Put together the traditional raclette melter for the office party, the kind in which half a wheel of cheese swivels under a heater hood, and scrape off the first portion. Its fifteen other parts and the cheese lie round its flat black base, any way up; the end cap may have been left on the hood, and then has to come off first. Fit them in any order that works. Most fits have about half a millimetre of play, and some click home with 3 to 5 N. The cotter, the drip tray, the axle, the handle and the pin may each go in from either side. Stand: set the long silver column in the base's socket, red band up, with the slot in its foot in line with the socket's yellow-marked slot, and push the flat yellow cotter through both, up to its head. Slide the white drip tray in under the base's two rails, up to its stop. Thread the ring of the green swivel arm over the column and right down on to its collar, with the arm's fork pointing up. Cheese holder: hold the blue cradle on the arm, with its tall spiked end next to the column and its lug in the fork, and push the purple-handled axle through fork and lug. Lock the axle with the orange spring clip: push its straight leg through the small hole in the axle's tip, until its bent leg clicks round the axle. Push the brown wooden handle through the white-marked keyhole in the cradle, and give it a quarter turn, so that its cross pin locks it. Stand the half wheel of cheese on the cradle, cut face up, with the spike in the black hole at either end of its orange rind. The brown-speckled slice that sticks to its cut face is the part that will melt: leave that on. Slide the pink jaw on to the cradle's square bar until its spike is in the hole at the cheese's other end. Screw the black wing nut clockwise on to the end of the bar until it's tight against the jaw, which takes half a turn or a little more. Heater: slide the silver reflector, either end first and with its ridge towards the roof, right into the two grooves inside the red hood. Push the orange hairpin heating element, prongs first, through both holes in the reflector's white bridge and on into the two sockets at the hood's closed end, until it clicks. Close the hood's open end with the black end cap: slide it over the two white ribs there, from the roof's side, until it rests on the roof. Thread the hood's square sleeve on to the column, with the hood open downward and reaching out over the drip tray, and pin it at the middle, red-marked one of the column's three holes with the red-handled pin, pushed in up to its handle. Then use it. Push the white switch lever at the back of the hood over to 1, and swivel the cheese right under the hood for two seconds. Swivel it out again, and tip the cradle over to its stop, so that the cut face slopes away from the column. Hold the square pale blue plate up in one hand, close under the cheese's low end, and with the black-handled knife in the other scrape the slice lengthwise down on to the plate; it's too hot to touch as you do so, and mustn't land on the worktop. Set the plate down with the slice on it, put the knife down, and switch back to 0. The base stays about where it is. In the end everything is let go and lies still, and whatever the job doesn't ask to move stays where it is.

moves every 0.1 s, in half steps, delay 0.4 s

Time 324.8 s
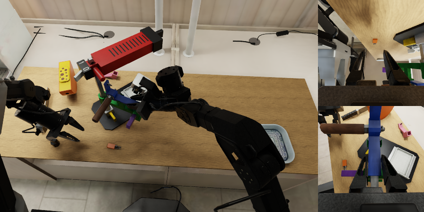C559 R476650349417547531536502593024 L435669327560579486522501598034

hold
R502500502502500502514 L520504501
R502500502502500502514 L538508501
R502500502500500500508 L554514494
L554518492
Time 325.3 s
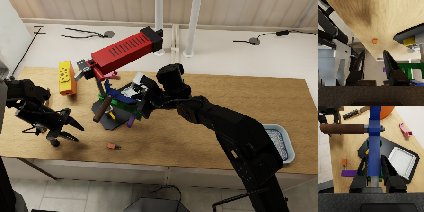C559 R476650350417548529535503594024 L435669327560579486522501598034

L538514493
R508496495 L528514494
R514492493 L524516494
R516490495 L522516492
R514486495 L518514493
